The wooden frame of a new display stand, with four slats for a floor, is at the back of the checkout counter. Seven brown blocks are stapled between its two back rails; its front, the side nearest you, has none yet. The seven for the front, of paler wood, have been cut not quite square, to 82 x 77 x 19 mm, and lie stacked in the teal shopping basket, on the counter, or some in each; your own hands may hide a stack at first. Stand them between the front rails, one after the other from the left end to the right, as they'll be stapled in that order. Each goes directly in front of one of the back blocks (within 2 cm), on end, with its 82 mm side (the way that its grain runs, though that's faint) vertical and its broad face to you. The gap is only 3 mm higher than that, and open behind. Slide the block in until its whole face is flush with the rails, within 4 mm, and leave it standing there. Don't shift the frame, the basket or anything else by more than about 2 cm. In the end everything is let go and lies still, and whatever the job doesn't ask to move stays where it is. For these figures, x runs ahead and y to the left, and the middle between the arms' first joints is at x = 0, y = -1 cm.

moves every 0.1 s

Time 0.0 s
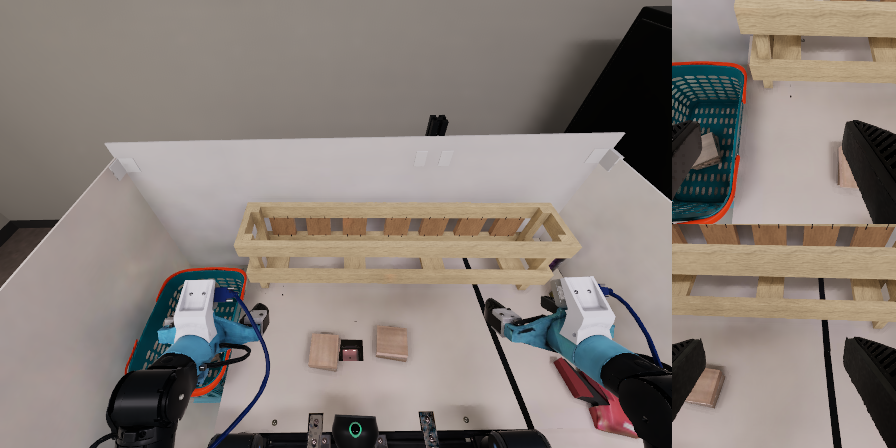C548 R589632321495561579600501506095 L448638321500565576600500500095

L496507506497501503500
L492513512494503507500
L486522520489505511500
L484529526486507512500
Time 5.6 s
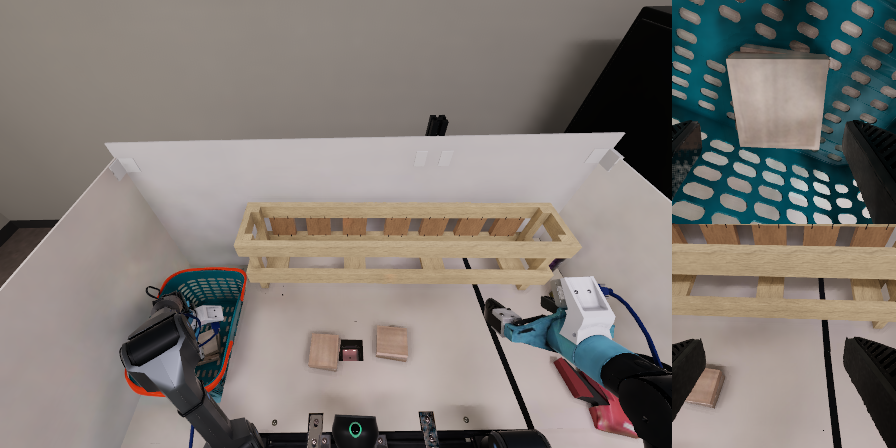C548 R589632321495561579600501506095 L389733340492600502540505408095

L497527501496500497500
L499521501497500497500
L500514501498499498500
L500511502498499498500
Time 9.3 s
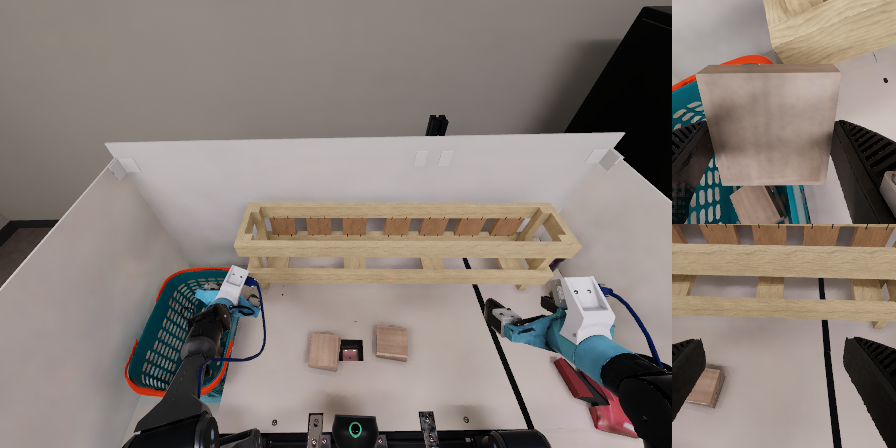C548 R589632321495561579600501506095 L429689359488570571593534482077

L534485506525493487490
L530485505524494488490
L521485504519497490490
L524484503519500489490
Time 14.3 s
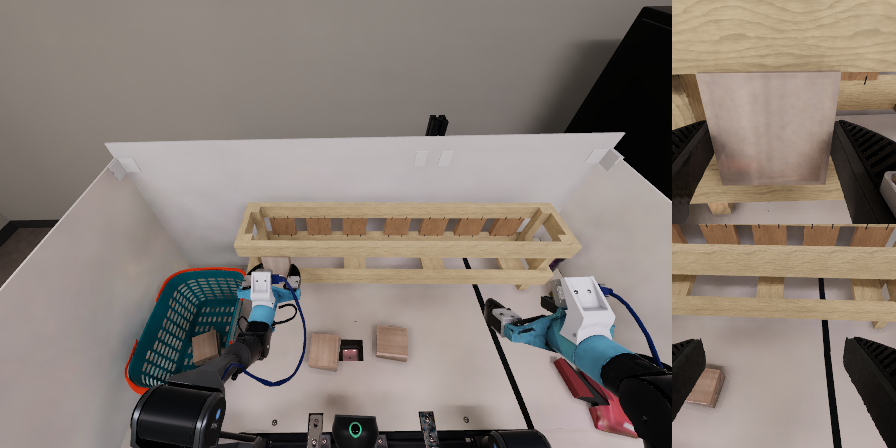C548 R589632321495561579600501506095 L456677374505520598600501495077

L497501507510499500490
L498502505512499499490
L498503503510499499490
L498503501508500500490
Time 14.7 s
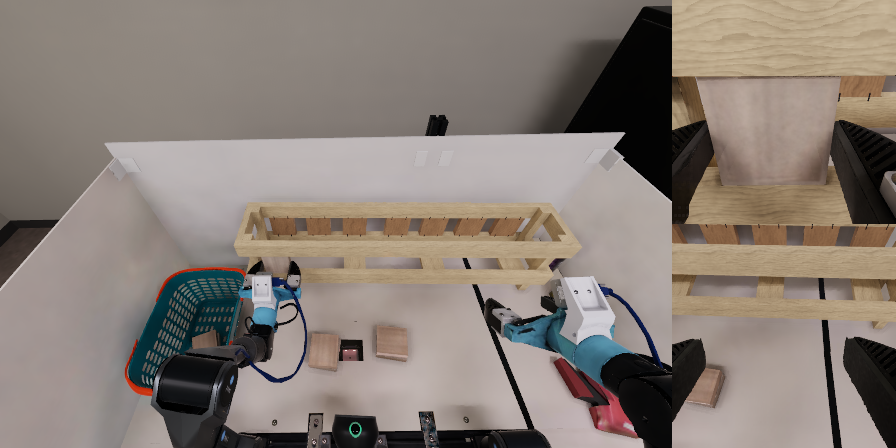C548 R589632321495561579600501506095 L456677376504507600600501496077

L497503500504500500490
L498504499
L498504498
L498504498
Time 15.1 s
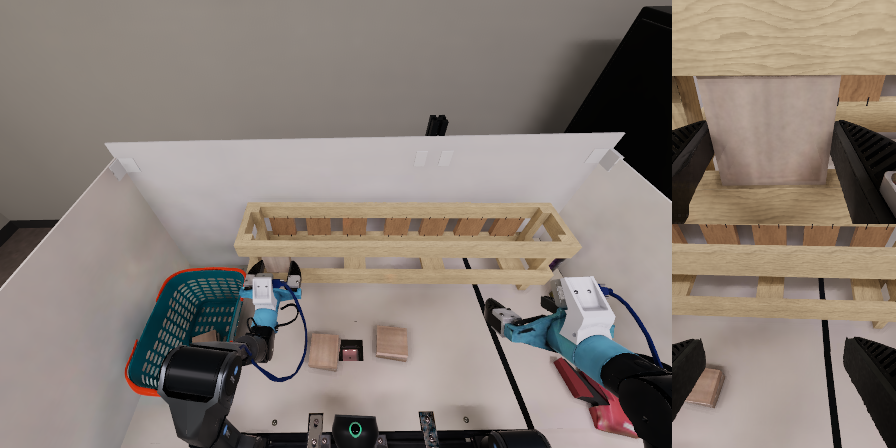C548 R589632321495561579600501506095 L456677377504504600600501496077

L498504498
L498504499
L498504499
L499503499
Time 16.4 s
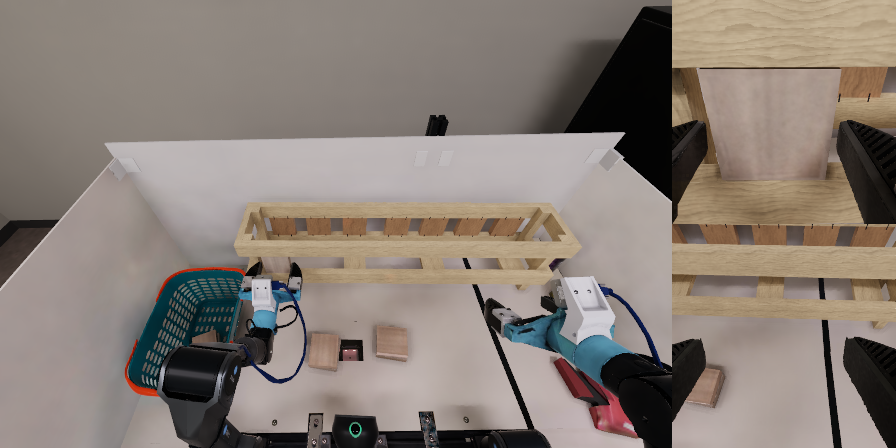C548 R589632321495561579600501506095 L456678376504505600600501496087

L492502471495498501508
L485505466492496502508
L474511475486493503505
L464518485481491503500
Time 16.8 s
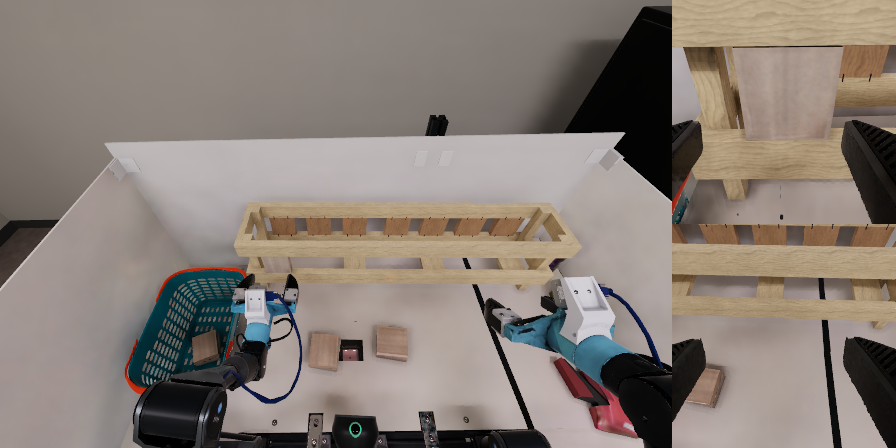C548 R589632321495561579600501506095 L453678366502512599600502498094

L459521492478489503500
L459520494477490502500
L460516494477491502500
L460513493477491501500
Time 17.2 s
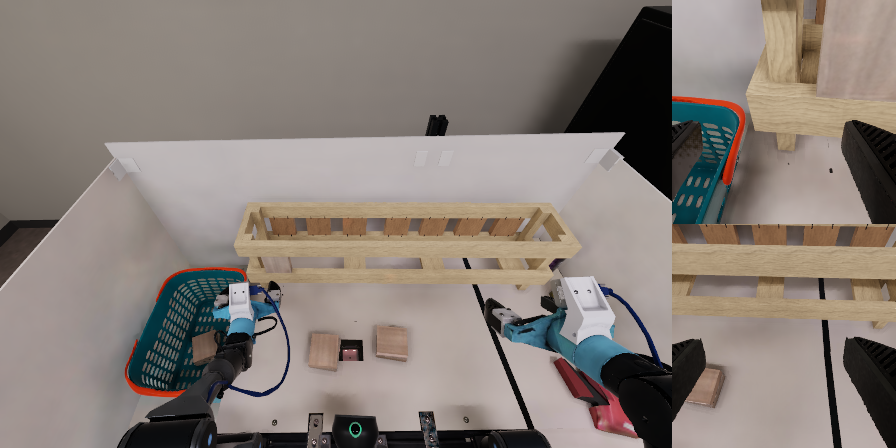C548 R589632321495561579600501506095 L439686363489538592599504510094

L462510493477492500500
L463508493477492499500
L462506495477492498500
L461505497477492496500
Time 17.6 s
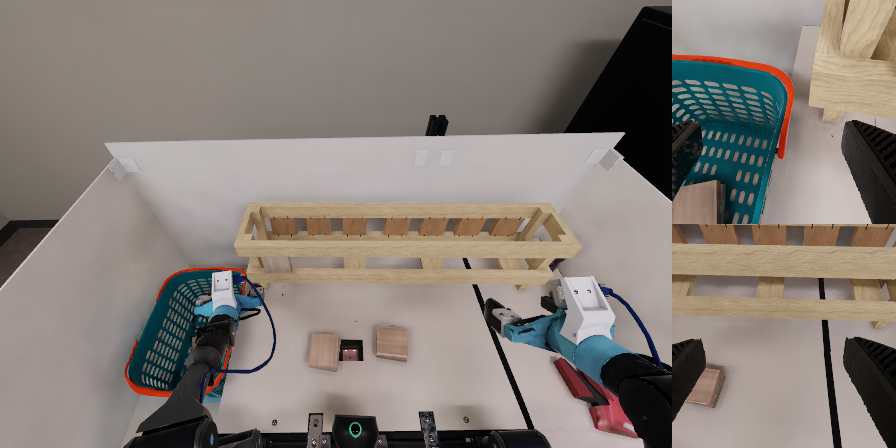C548 R589632321495561579600501506095 L426689360481560578598507519094

L460508501476493495500
L461512503476493493500
L462517502477493492500
L461520501477493492500
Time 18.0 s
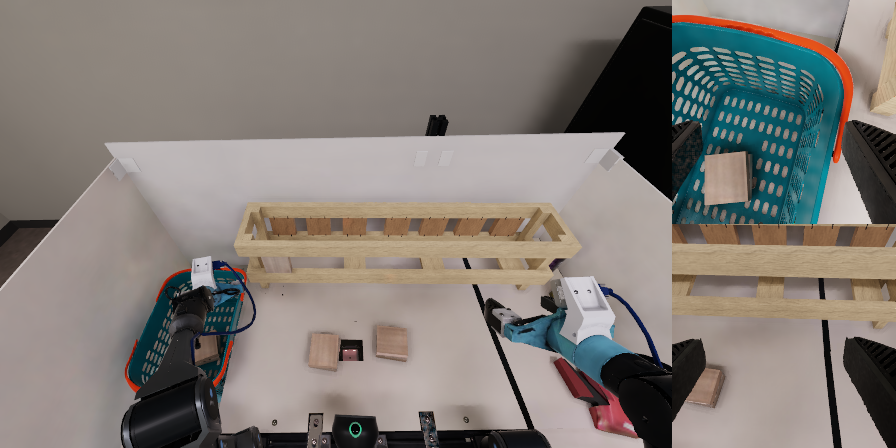C548 R589632321495561579600501506095 L412691362479579558596506526094

L473516499484496494500
L477520494485497495500
L476524491484497495500
L478523491485498496500
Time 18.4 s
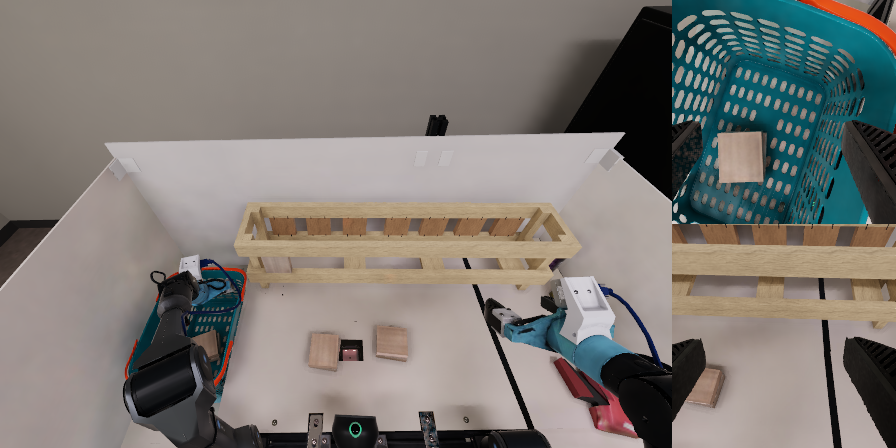C548 R589632321495561579600501506095 L402698360483589542595504531094

L480527486485498496500
L483531481485499496500
L483535479485499496500
L488526483489500497500
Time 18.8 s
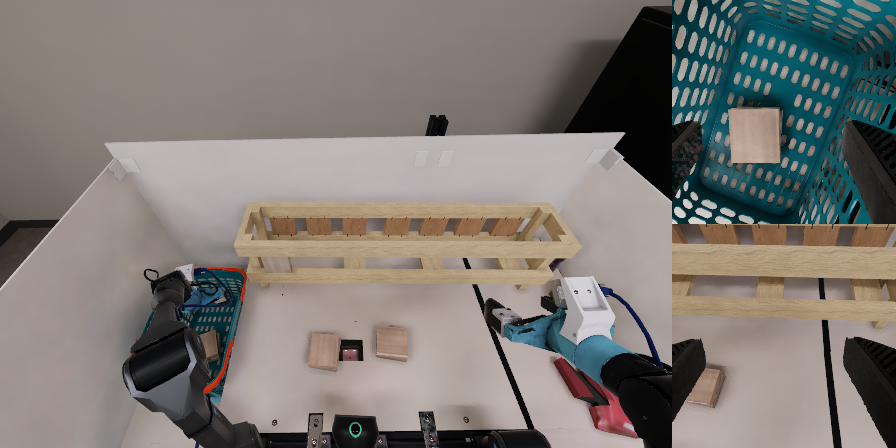C548 R589632321495561579600501506095 L395709354486596524594505534094

L490526483489500497500
L490528482489501496500
L489534479487500495500
L491527483490500496500
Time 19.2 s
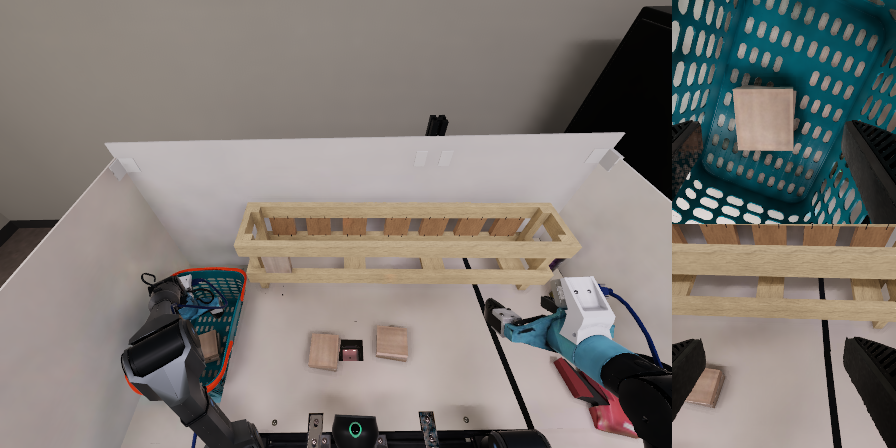C548 R589632321495561579600501506095 L392719348491599513594504534094

L493525485490500496500
L494522487491500496500
L494522487492500496500
L495520487493500496500
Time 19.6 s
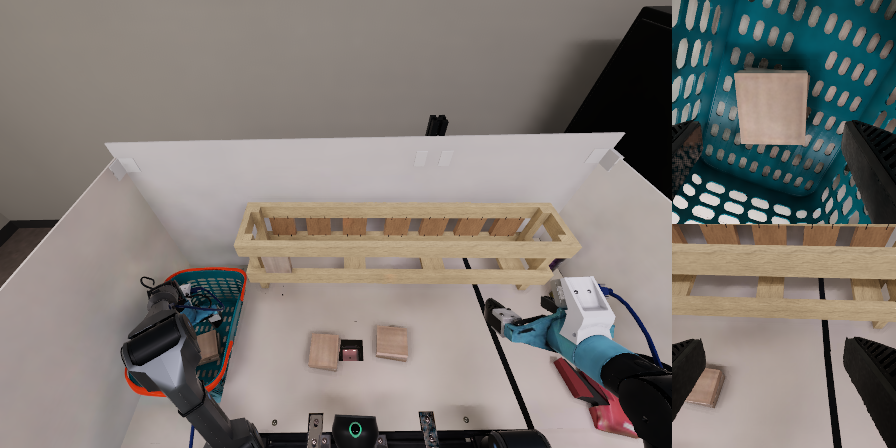C548 R589632321495561579600501506095 L390726344495600504593503536094

L497514491494501497500
L498511494495501498500
L499510495496501498500
L500510495496501498500
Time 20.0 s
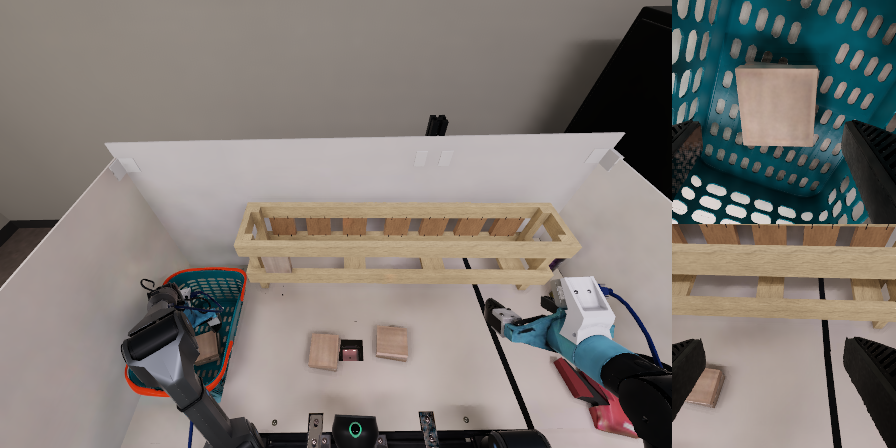C548 R589632321495561579600501506095 L389730342496600500593503535094

L500510495497501498500
L500509495497501498500
L499509496497501498500
L499507497497501498500
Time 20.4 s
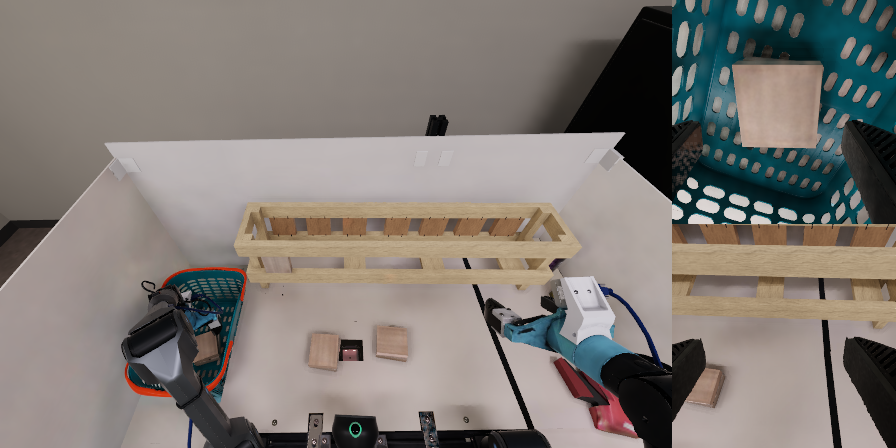C548 R589632321495561579600501506095 L388733341498600498593503536094

L500504498
L500502497
L501501498
L501501498
L501501498
L501500498
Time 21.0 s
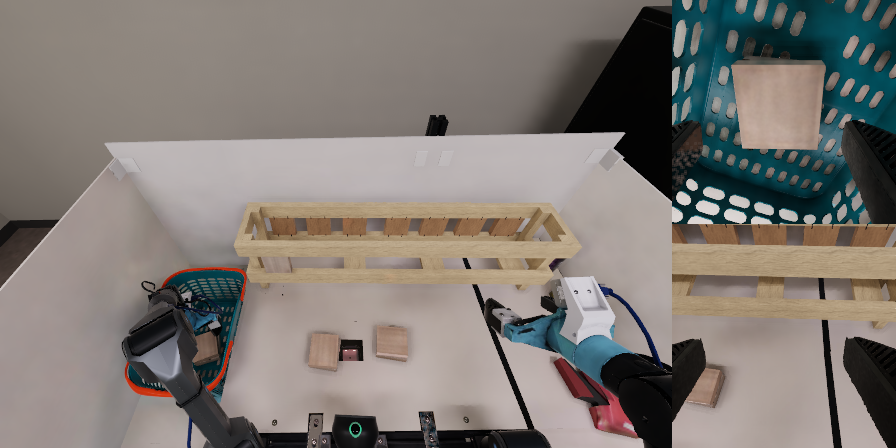C548 R589632321495561579600501506095 L388734341499600497594502535094

hold
hold
hold
hold
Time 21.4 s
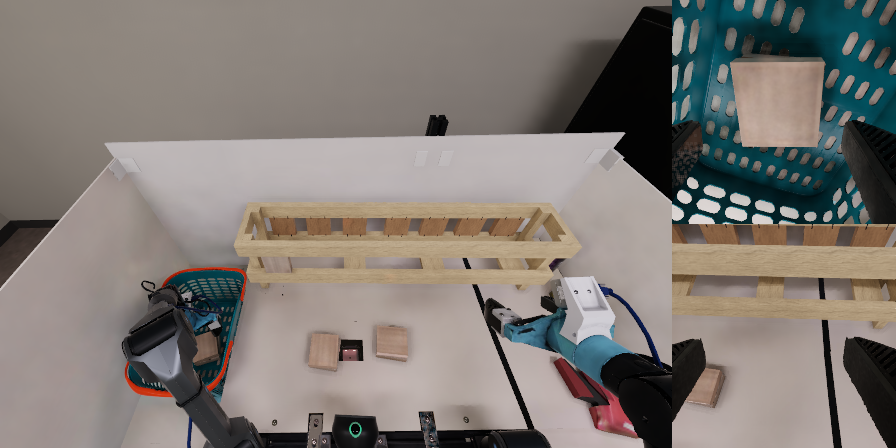C548 R589632321495561579600501506095 L389734341499600496594502535094

L501508499499499499500
L501516497497498498500
L501522497496498497500
L501524498496498497500
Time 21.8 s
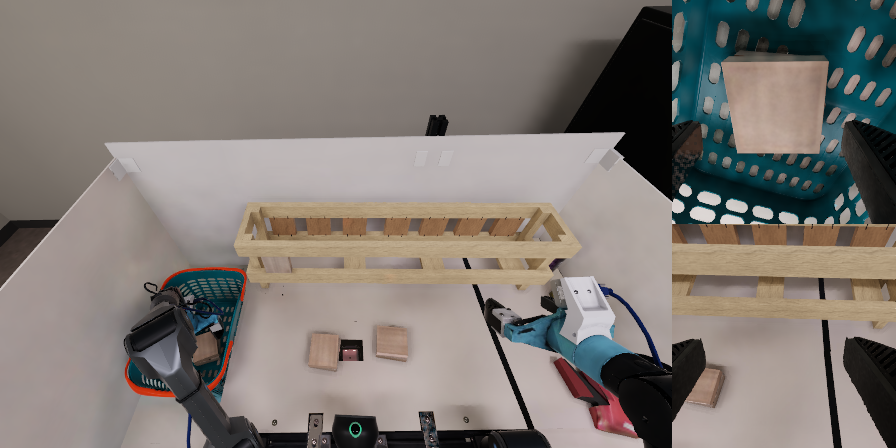C548 R589632321495561579600501506095 L389739340502600493594501535094

L501521499497498497500
L501519499497498498500
L500515500
L500511500499499499500
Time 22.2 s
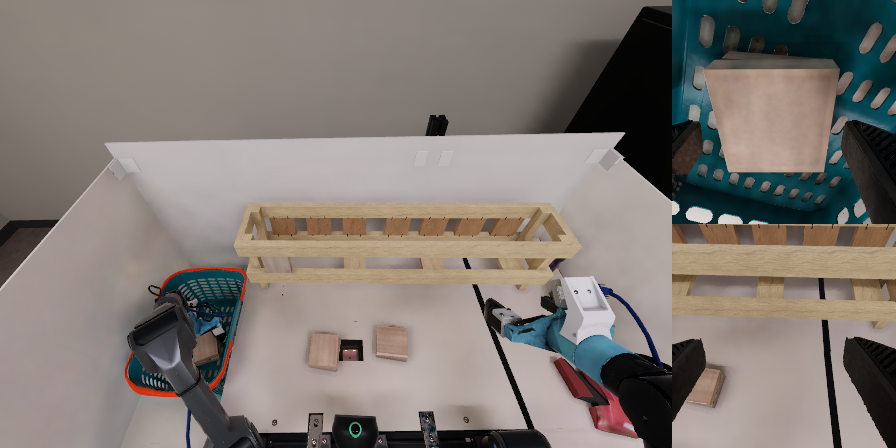C548 R589632321495561579600501506095 L389745339505599489594499535094

L500508501
L499506501500499500500
L499504502
L499503503
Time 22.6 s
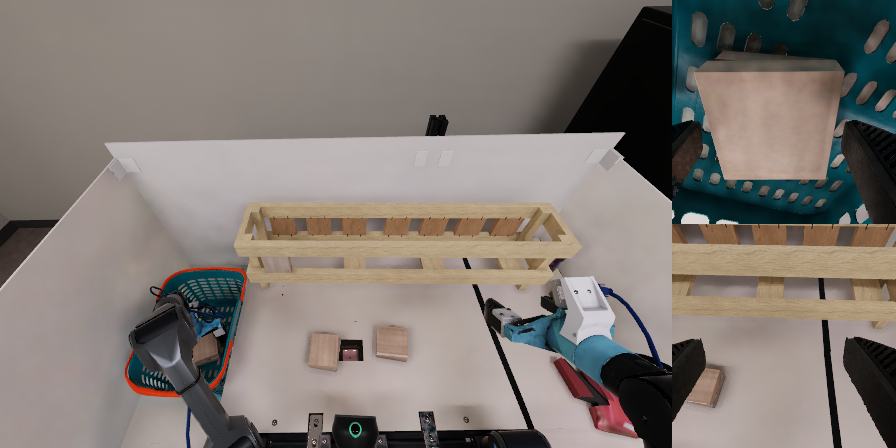C548 R589632321495561579600501506095 L390747339506599488594499535094

L499502502500499500460
L499502503500499500460
L499501502500499500460
L500501501500499500460
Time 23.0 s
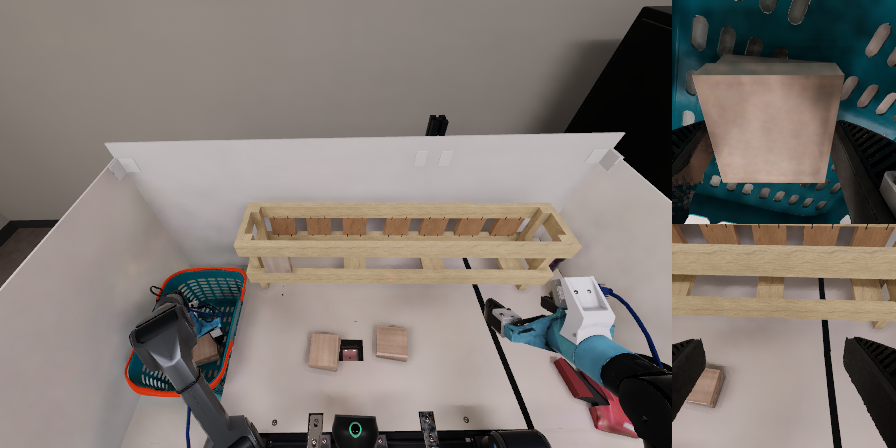C548 R589632321495561579600501506095 L389748339506599488594499535077

L500501501501499500460
L500501501501499500460
L500489502502499502490
L500478503504499503490
L502461506507499504490
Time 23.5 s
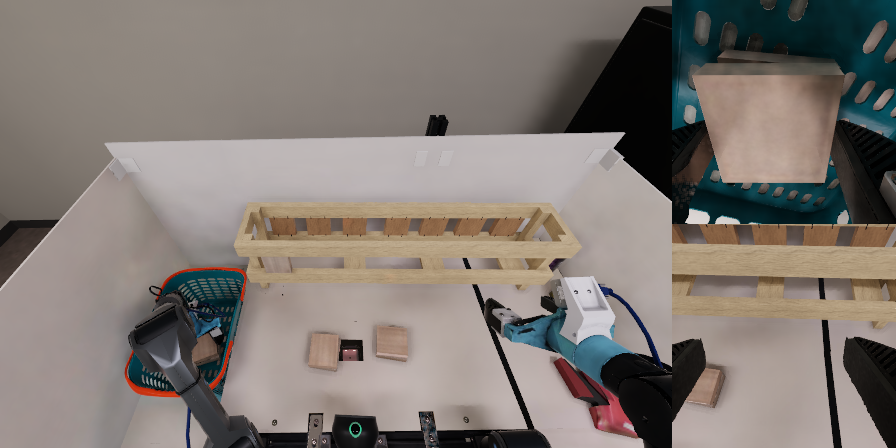C548 R589632321495561579600501506095 L389745339505599489593499536077

L502447511509500505490
L507437516511500505490
L513432518512501504490
L523431517513502502490
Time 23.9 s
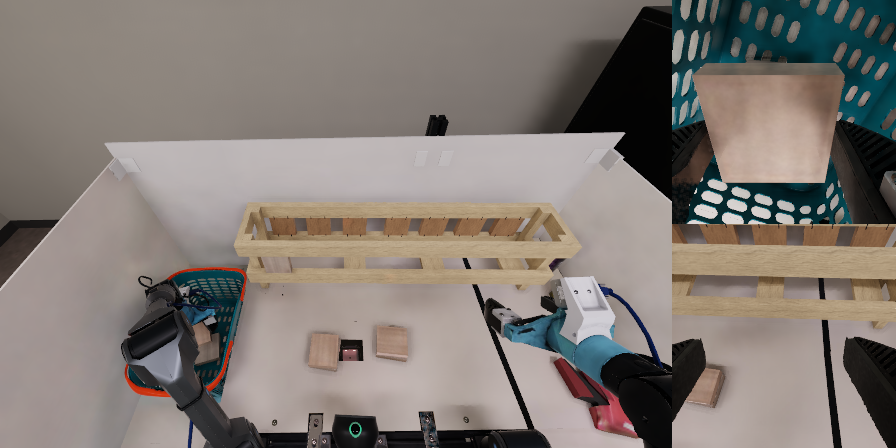C548 R589632321495561579600501506095 L389725344497600501593502536077

L529432517513502501490
L535434515515504501490
L539436514515505501490
L546442514517506501490
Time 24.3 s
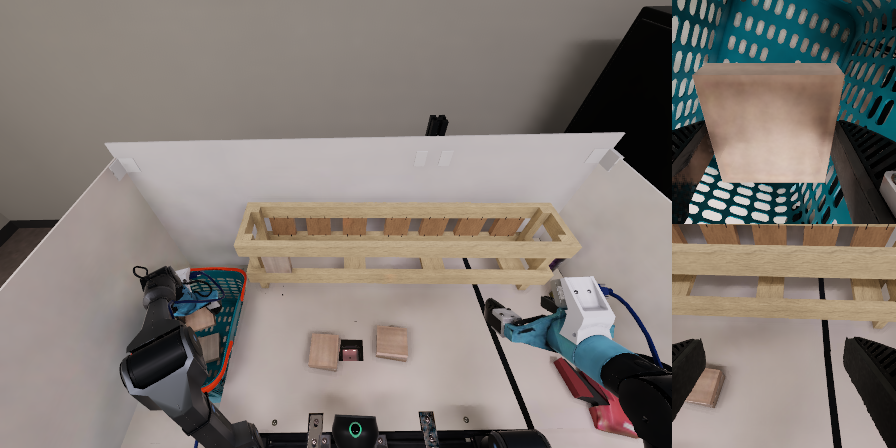C548 R589632321495561579600501506095 L398704349495599516594499533077

L550447514518507500490
L551459513518507500490
L547468514518506499490
L544474514518506499490
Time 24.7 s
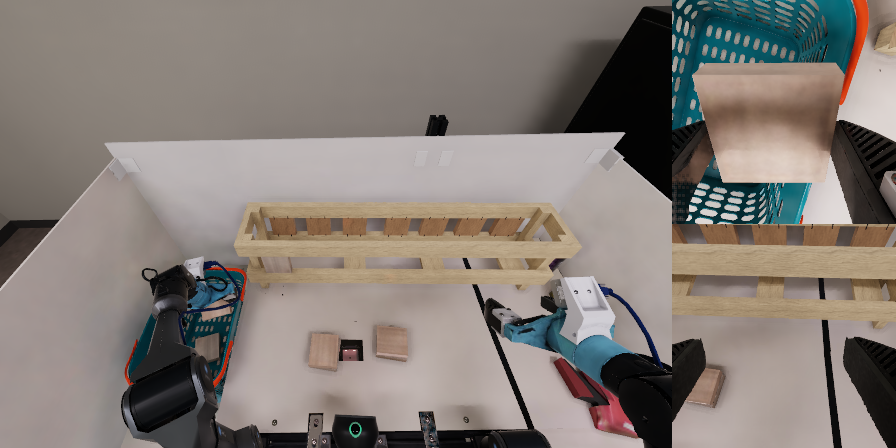C548 R589632321495561579600501506095 L414692352497595533597494526077

L531481511514504500490
L532484510514504499490
L537485510516504499490
L543485511518504498490
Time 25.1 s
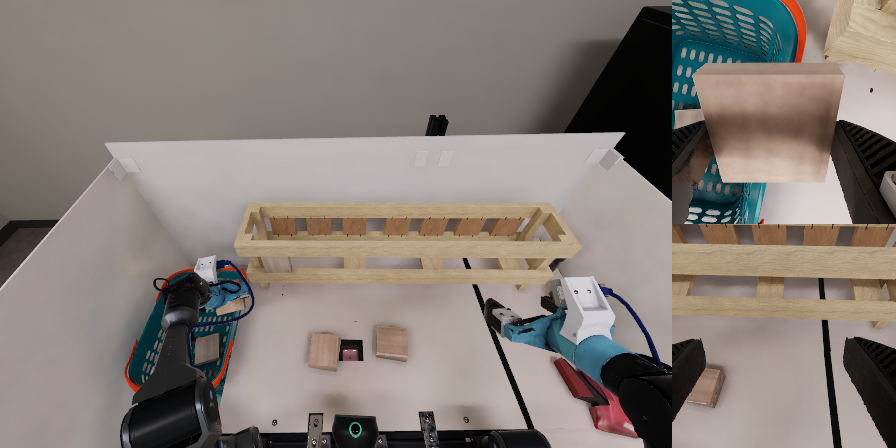C548 R589632321495561579600501506095 L424689354499589545598491520077

L546485511519504497490
L546487510520504496490
L544488509520504496490
L544488509520504497490
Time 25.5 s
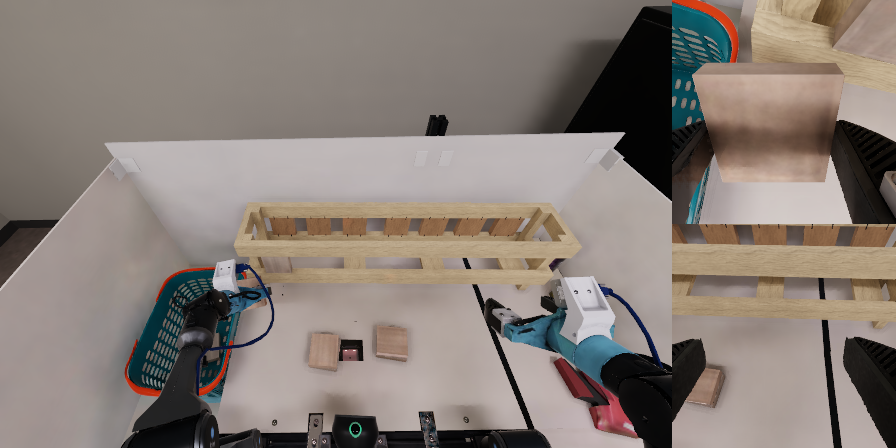C548 R589632321495561579600501506095 L439688356505580560598484513077

L544488510521503497490
L540488510520503498490
L539487510520503499490
L540486510521503500490
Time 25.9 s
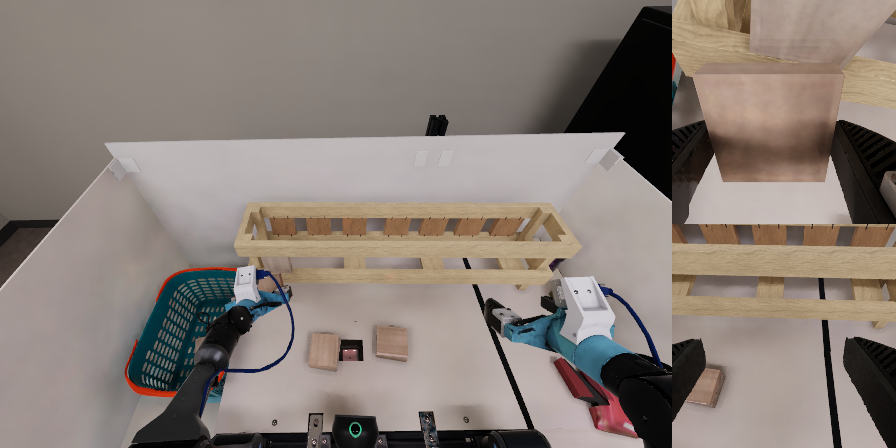C548 R589632321495561579600501506095 L452687358510569571598481505077

L537485509520502500490
L536485507520502502490
L537484506520503503490
L532485505518502503490
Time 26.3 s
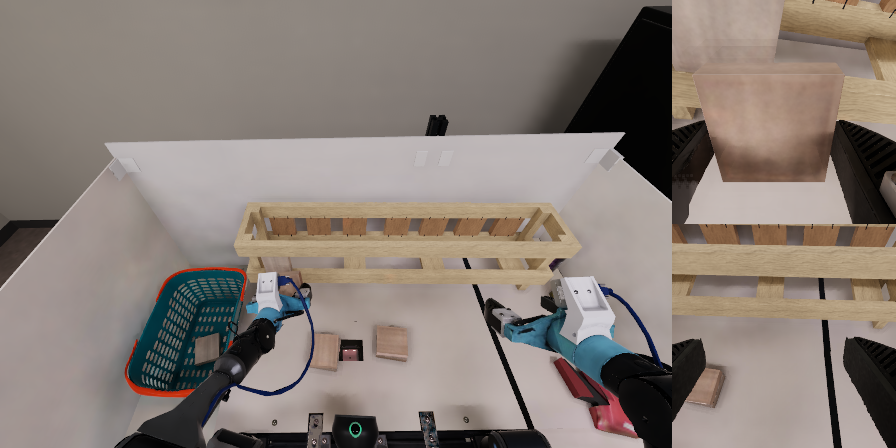C548 R589632321495561579600501506095 L468685361513553584598483495077

L533486502518502507490
L534487499519501509490
L524489499516500508490
L519488499515499509490
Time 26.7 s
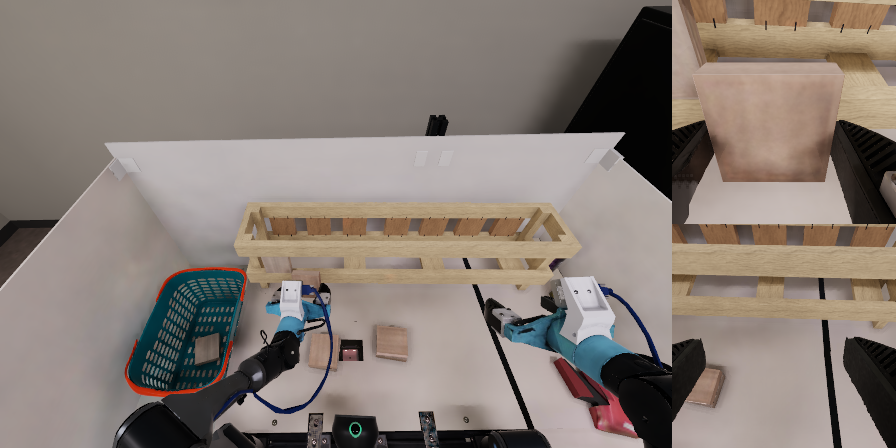C548 R589632321495561579600501506095 L479682361513539591599493489077

L519487500515498510490
L514489500512498508490
L506491507508496505490
L501491513506495502490
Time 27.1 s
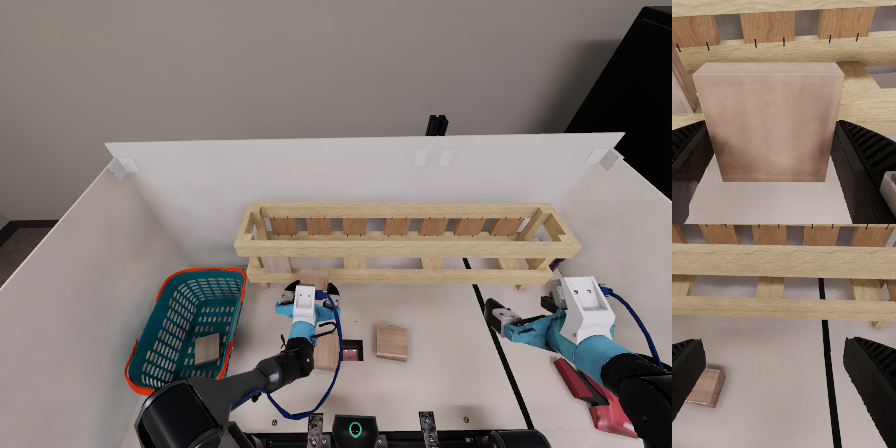C548 R589632321495561579600501506095 L484681362509532594599503490077

L500491516505495500490
L500491514504496500490
L499492513503497500490
L498492510503497500490
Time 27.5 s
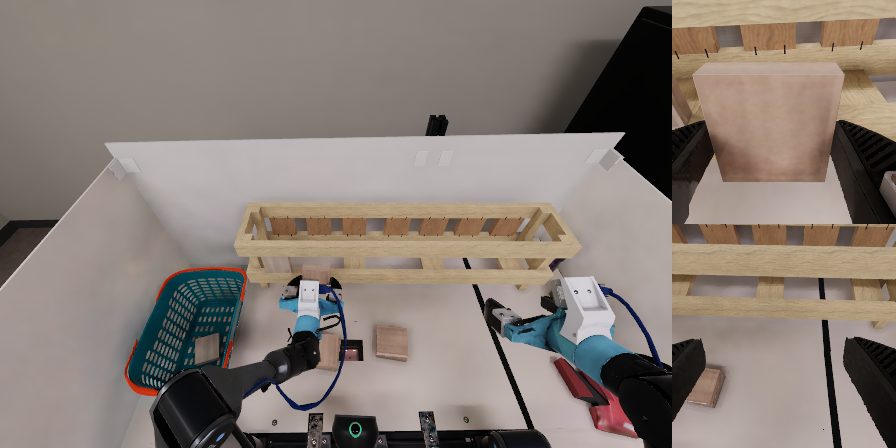C548 R589632321495561579600501506095 L485681365507531595600503492077

L497492510503497500490
L498493510503497500490
L497493511503497500490
L497493509503497500490
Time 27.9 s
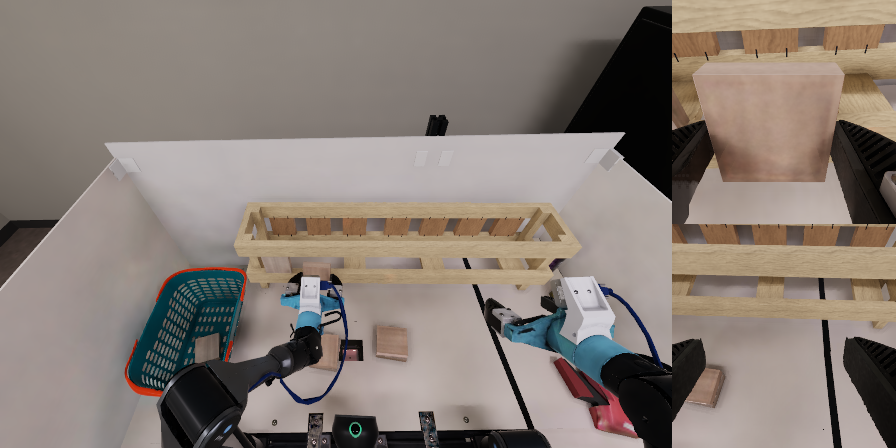C548 R589632321495561579600501506095 L485681368505530595600503494077

L497493506503497499490
L497492503503498500490
L496492503503498500490
L496492503503498500490
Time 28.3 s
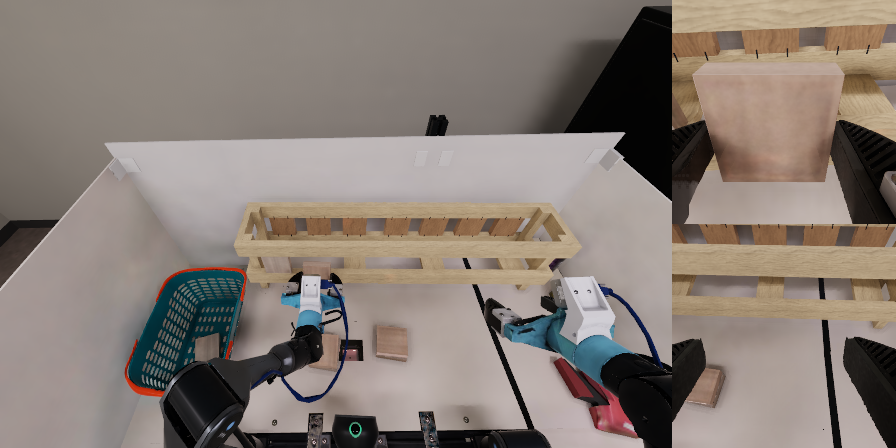C548 R589632321495561579600501506095 L485681368505531595600503494077

L497492502503498499490
L497493502
L498495501
L499497501
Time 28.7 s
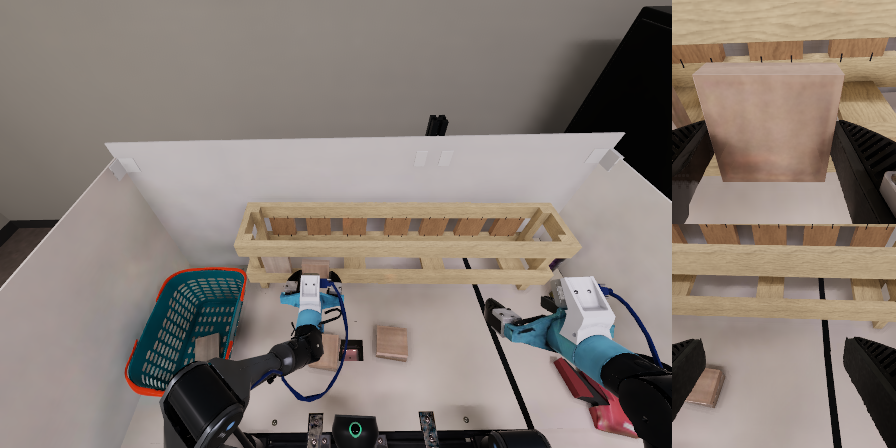C548 R589632321495561579600501506095 L485680369503528596600503496077

L500498500
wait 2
L501499502
L501499504
L501496504501500499490
L501495503
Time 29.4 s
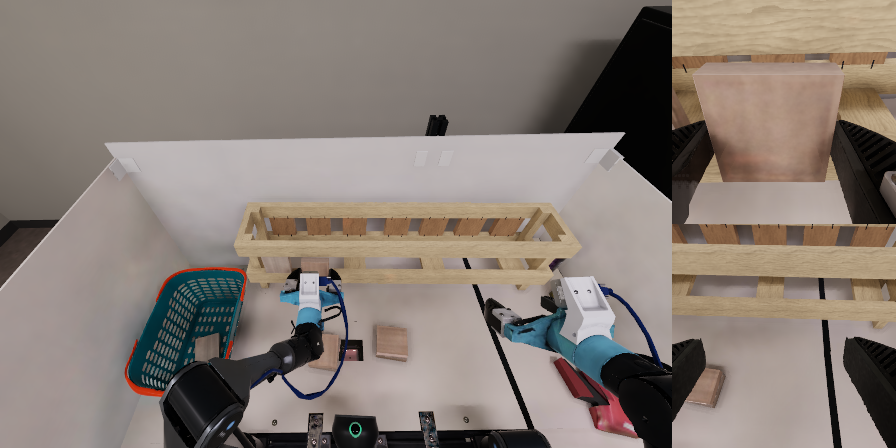C548 R589632321495561579600501506095 L484678370503527596600502497077

L502495503501500499490
L502493502501500499490
L502496501
L501497502
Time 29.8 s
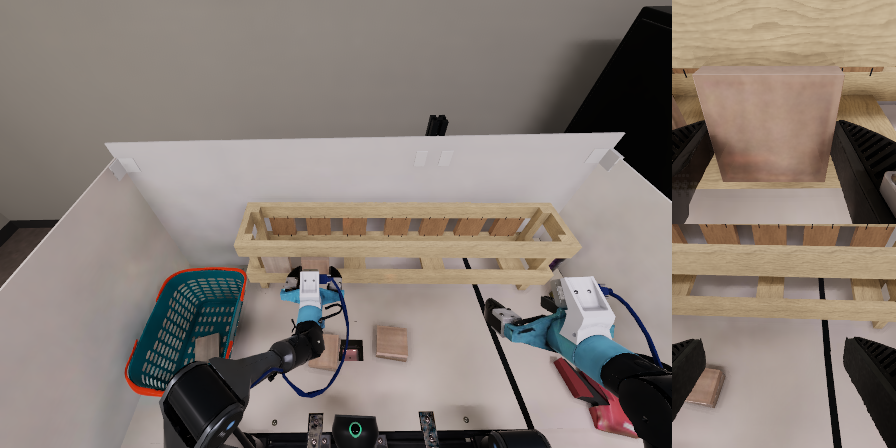C548 R589632321495561579600501506095 L485677371502526597600501497077

L501497503501500499490
L502497504
L502497506
L502498507
L502498507501500500490
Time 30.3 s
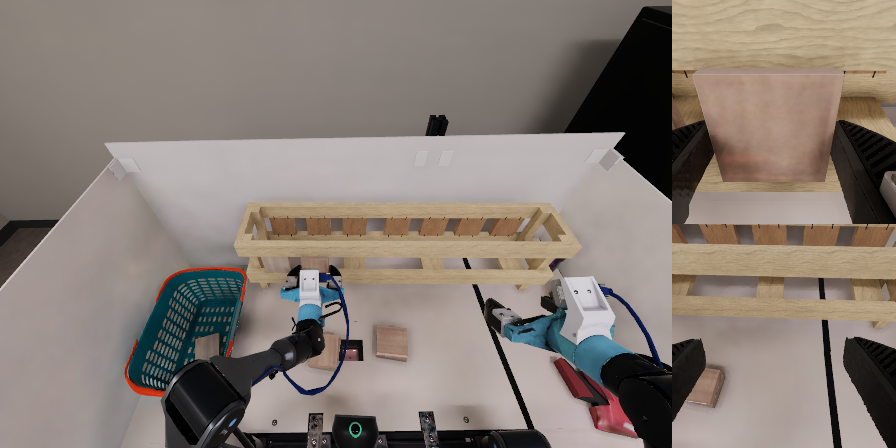C548 R589632321495561579600501506095 L484677372502526596600501498077

L503499508503500500490
L503500509506501500490
L503501508509501499490
L503502507510502499490
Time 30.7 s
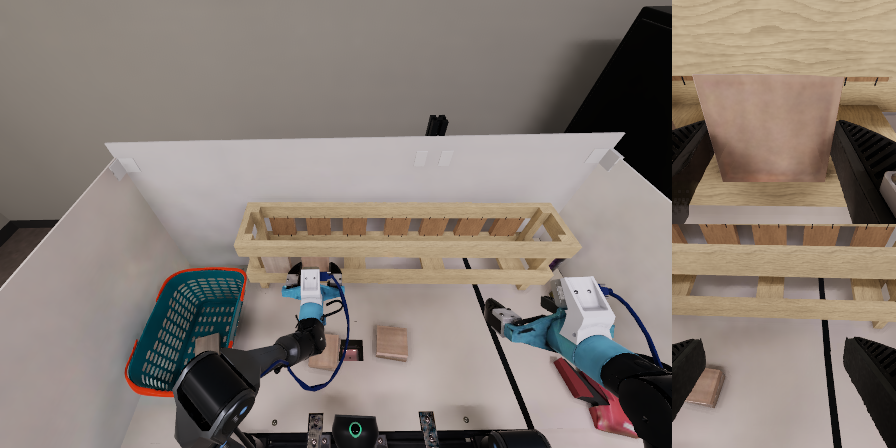C548 R589632321495561579600501506095 L485677375501520598600500499077

L502502504509502500490
L502503502507502500490
L501503500503502501490
L501503500
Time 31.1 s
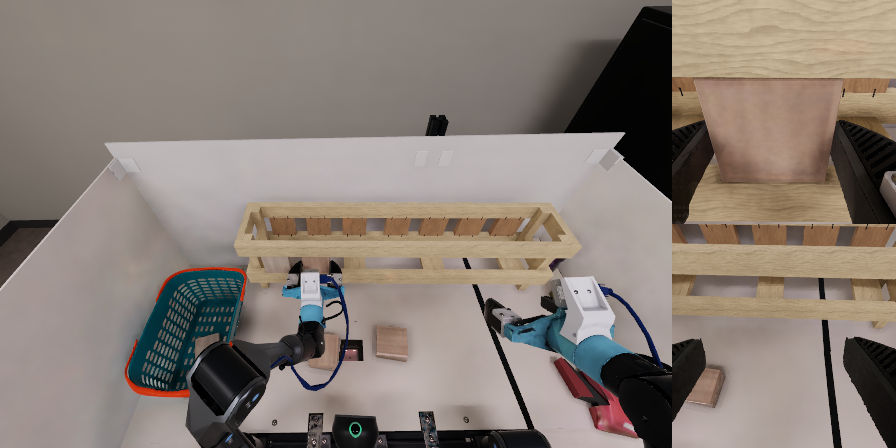C548 R589632321495561579600501506095 L485677376502513599600500498077

L501504499
L501504499
L501503499
L500503499
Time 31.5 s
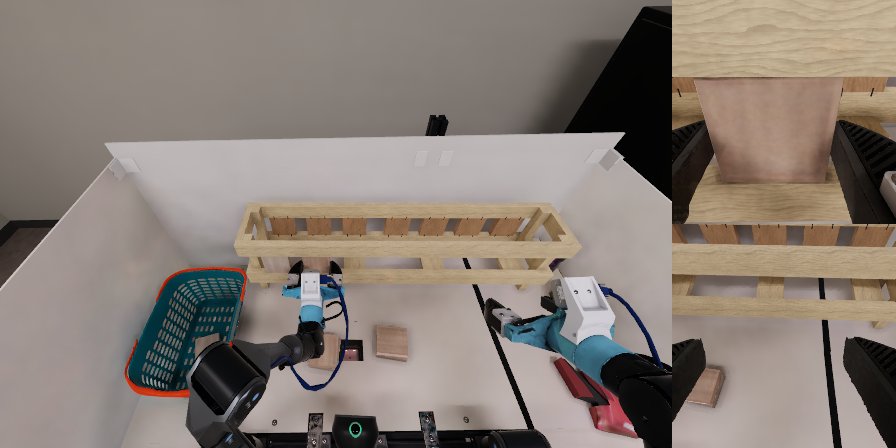C548 R589632321495561579600501506095 L485677376503513599600501497077

L500503499
L500502500
hold
hold
hold
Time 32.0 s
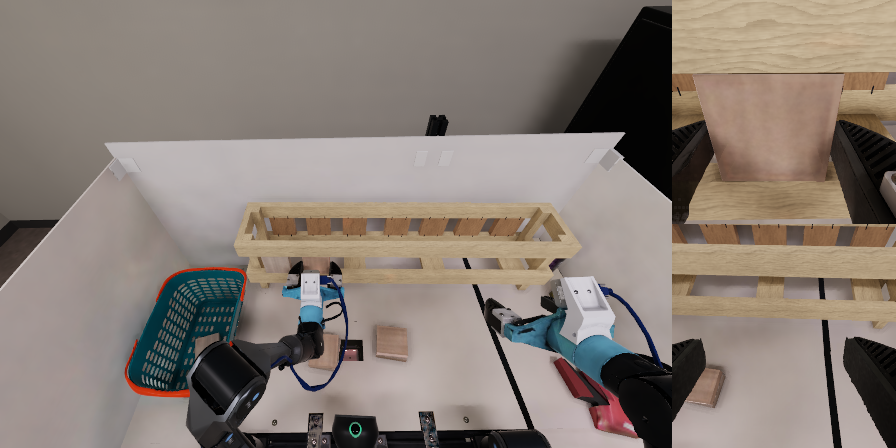C548 R589632321495561579600501506095 L485678376503513599600501497077

L500500500500500500514
L500500500500500499512
L500500500500500499510
hold
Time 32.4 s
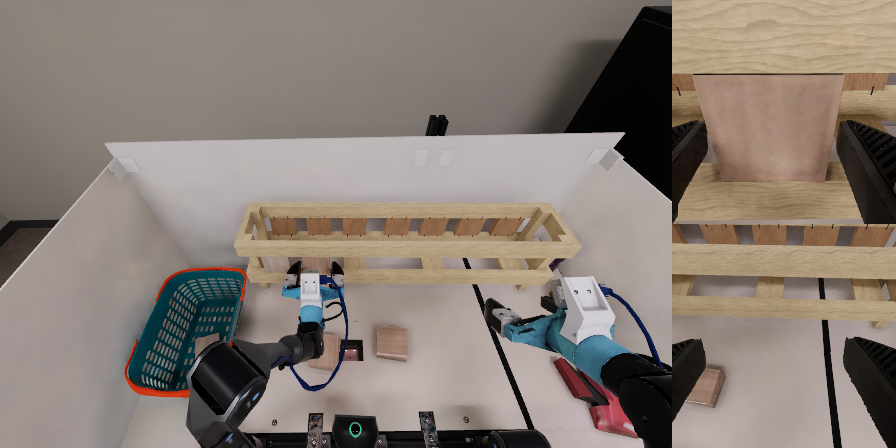C548 R589632321495561579600501506095 L485677376503513599600500497087

L500500491
L500500481
L497502472497500498508
L494503468494500496508
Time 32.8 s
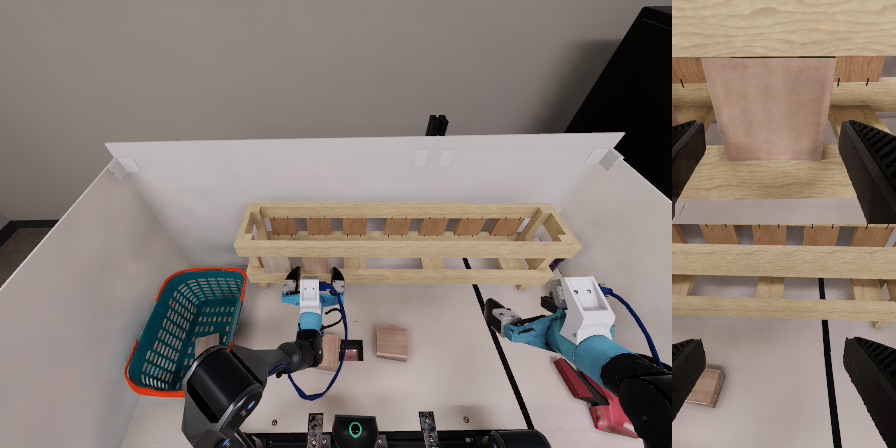C548 R589632321495561579600501506095 L485678371504515599600500496092

L490506479489501492505
L488513490483502489500
L488516496479504488500
L487515497478505488500
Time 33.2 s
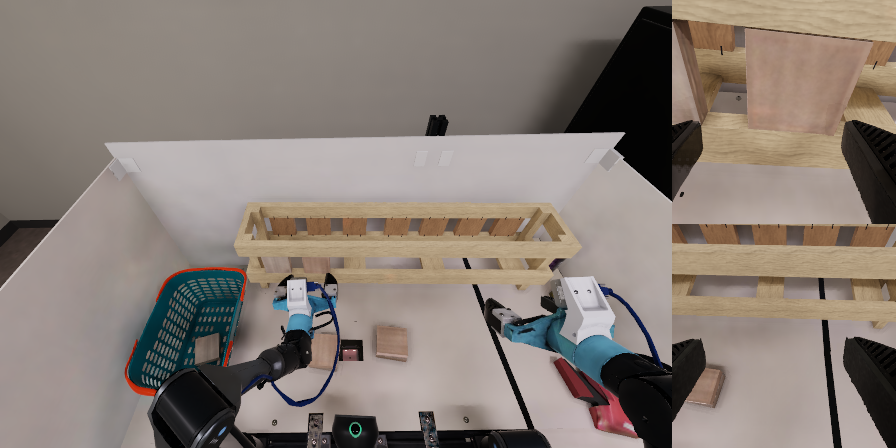C548 R589632321495561579600501506095 L480682367507531595599488496094

L486510496478506489500
L485506495478506490500
L479503492478505492500
L474502489478504493500
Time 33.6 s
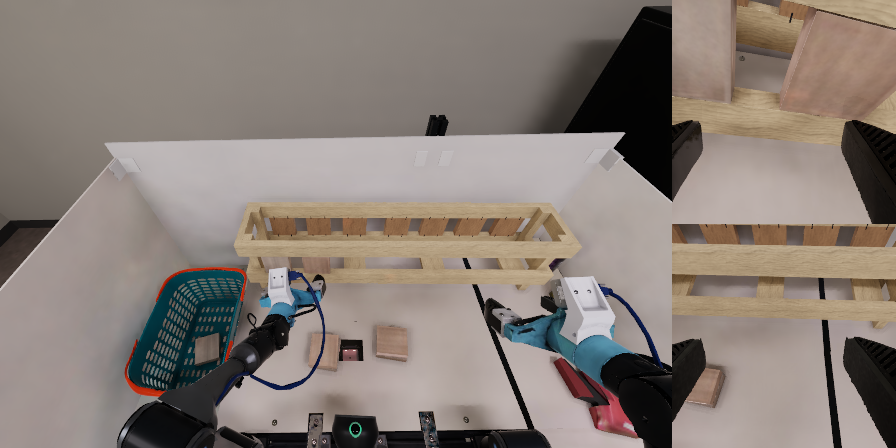C548 R589632321495561579600501506095 L474684366514549586597477497094

L468502487478503496500
L464501486479502498500
L472499488484503498500
L472499489486501498500
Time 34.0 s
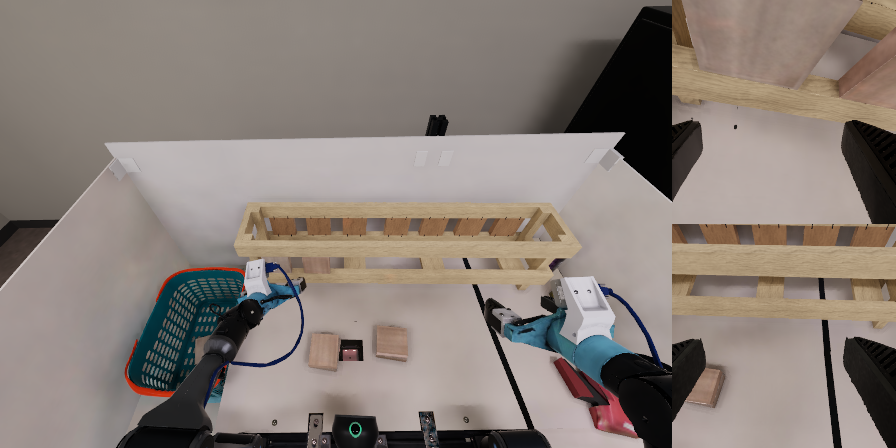C548 R589632321495561579600501506095 L461685363516566573596473504094

L468499490486500500500
L464499491486500501500
L475500493489500501500
L474504493489500500500
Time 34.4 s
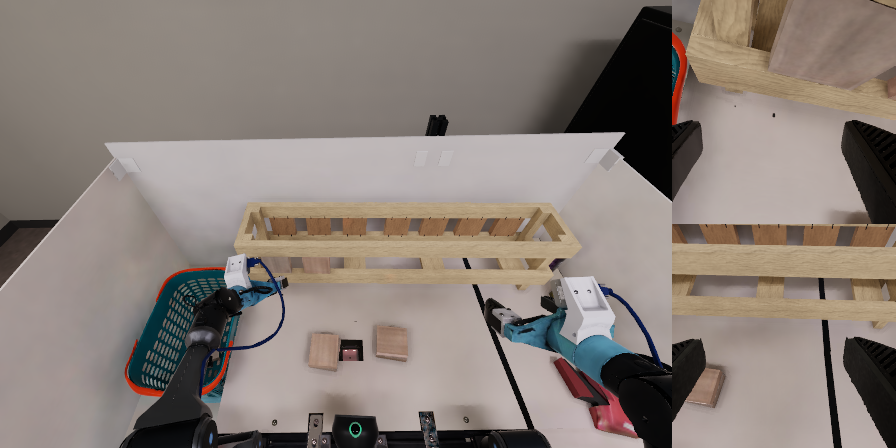C548 R589632321495561579600501506095 L448684361514576563596475509094

L471505493488499500500
L463505493486498500500
L474503494490500501500
L474505493490500500500
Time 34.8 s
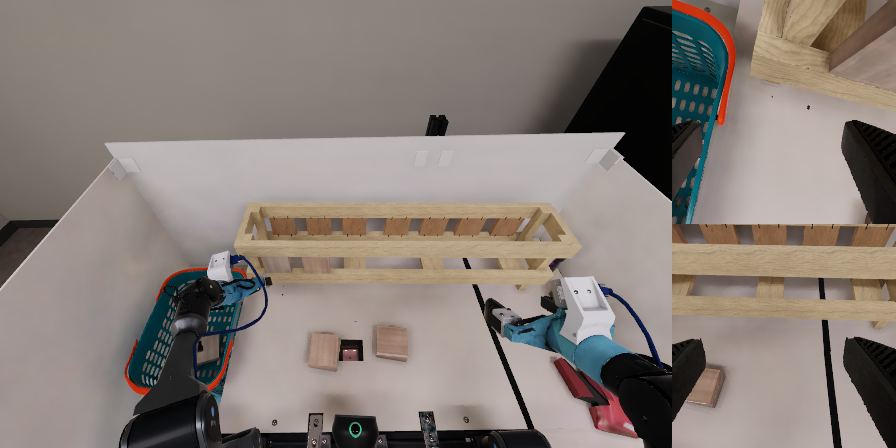C548 R589632321495561579600501506095 L436685359511583555596477516094

L471507493489499500500
L464508492488499500500
L474506493491500500500
L475508493491500500500
